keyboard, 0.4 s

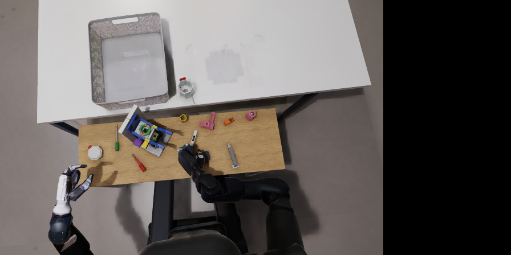R 0 1077 157, 22 88 42, -96 12 25, 39, tips -55 85 161, -59 143 173, -48 91 112, -66 101 104, -85 106 97. L -334 883 61, 85 -4 52, -50 -37 78, 26, tips -5 95 162, -6 148 169, 13 109 112, 26 107 111, 47 108 113. Camera 1061, -1 97 22, 100 1 0

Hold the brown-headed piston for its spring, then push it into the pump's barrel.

R> a10 r1 s1 i7 q4 l4 z6 L> a4 r3 s2 l1 z6
